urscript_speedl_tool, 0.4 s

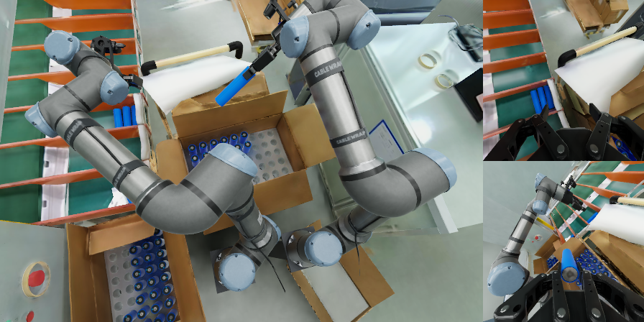R 79 535 475, -67 63 -39, 15 64 75, 35. L -336 743 557, 13 92 37, 99 -12 -6, 88. Camera 1083, 11 93 35, 99 -11 0

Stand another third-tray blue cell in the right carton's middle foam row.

speedl(in_tool([0.000, 0.000, 0.000, 0.00, 0.00, 0.00]), a=5) # right
rq_move(255) # right
speedl(in_tool([-0.071, -0.195, 0.200, -0.03, -0.31, -0.39]), a=5) # left
rq_move(0) # left
